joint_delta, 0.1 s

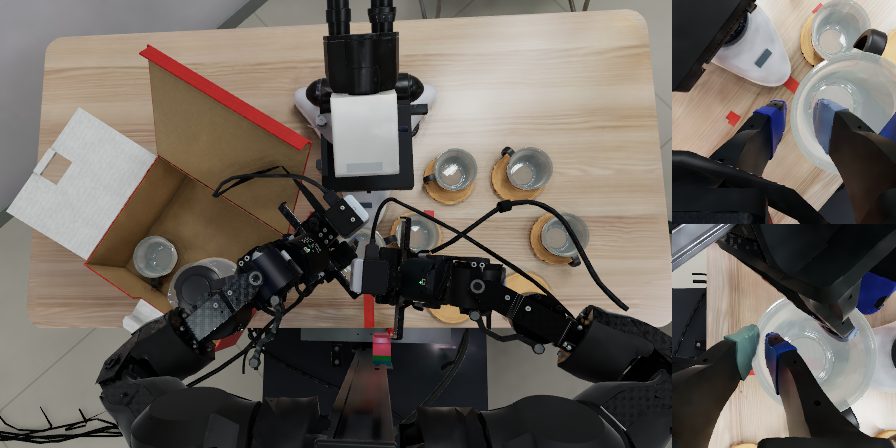R joints 22 50 -61 118 34 23 -28, 174 17 185, 10 72 -68, 99 -8 6, 6. L joints -18 -39 45 123 -37 7 65, 233 32 185, 35 -45 -82, -77 -64 2, 18. Camera 143 -4 926, 14 7 -99, 1 -100 -7

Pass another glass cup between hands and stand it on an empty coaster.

R500500500500500500500494 L504470476546476510524499
